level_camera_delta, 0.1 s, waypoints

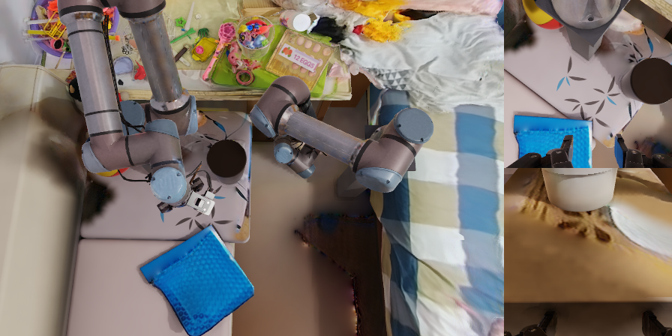R 138 1814 672, 3 78 63, 100 -1 -4, 88. L -200 1182 223, -4 100 8, 82 -1 58, 48. Camera 2004, 0 97 26, 100 0 0

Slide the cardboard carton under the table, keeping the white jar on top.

R498498517501500500500 L500500500500500500501
